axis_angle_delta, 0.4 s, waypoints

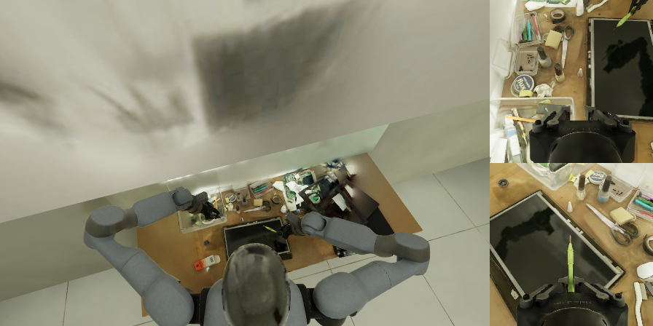R 380 -140 83, 23 41 -88, 86 -51 -1, 9. L 469 157 116, 11 -48 -87, -98 -22 0, 24. Camera -92 13 1389, 57 0 -82, -3 -100 -2

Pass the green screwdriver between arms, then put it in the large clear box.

right position: 1.1 6.1 1.4; rotation: -0.02 -0.03 1.00 17.3; gripper: 0.0
left position: -4.3 -6.1 1.5; rotation: 0.40 0.14 -0.91 5.6; gripper: 2.5
